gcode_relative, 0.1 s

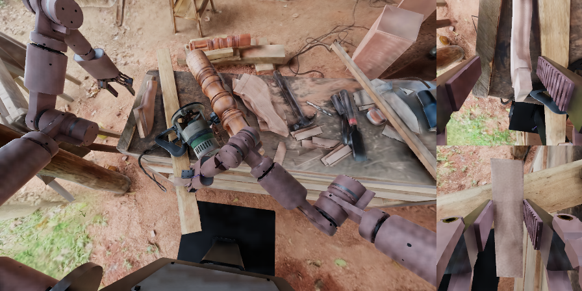R 259 161 69, -5 49 -87, 99 12 1, 31. L 546 443 203, 7 1 -100, 18 -98 0, 61. Camera 143 -14 740, 38 11 -92, 13 -99 -7

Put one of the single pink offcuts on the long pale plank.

T1 G91 G1 X-3.9 Y9.8 Z-5.4 A0.2 B0.0 C0.1 S20.5
T2 G91 G1 X0.0 Y0.0 Z0.0 A0.0 B0.0 C0.0 S62.0
